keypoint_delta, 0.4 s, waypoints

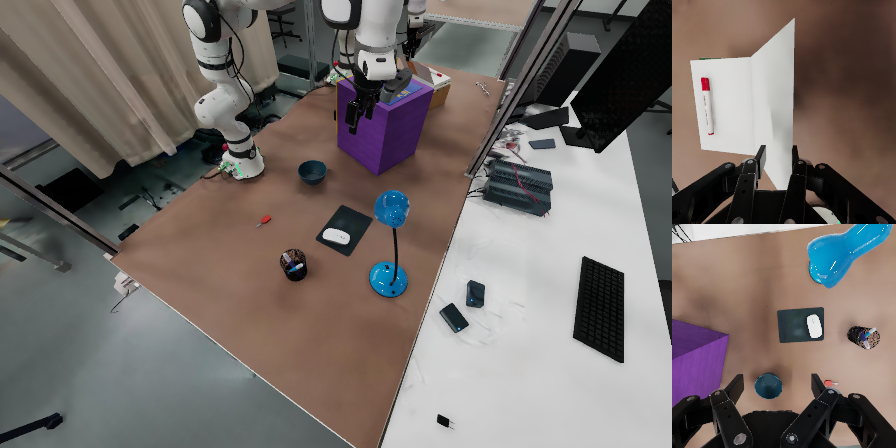R 70 420 669, -7 100 7, -56 2 -83, 88. L 421 572 1598, 11 99 12, -78 16 -61, 37. Camera 861, -1 81 59, 100 1 0

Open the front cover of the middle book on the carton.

L425588465556496535544472525
